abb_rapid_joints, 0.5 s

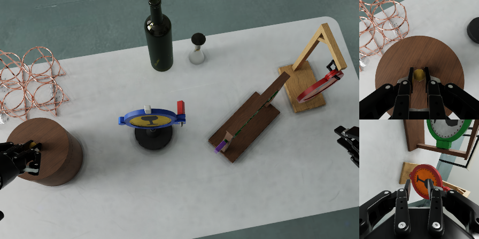R joints 16 -84 32 106 -13 3 3, 359 -380 188, 73 24 -64, 56 33 76, 35. L joints -47 61 -25 -78 -73 28 20, 445 361 159, 54 -29 -79, -48 -88 -1, 20. Camera 202 34 1011, 29 -4 -96, -14 -99 0
T_ROB_R: MoveAbsJ [15.9,-83.7,32.3,105.6,-13.2,3.1,3.3], vmax, fine, tool0;
T_ROB_R: g_MoveTo 34.9;
T_ROB_L: MoveAbsJ [-46.8,60.9,-25.0,-78.2,-73.3,28.4,19.7], vmax, fine, tool0;
T_ROB_L: g_MoveTo 20.3;

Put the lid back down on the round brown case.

T_ROB_R: g_MoveTo 35.9;
T_ROB_L: MoveAbsJ [-46.7,61.0,-24.7,-78.3,-73.5,27.9,19.4], vmax, fine, tool0;
T_ROB_L: g_MoveTo 47.6;
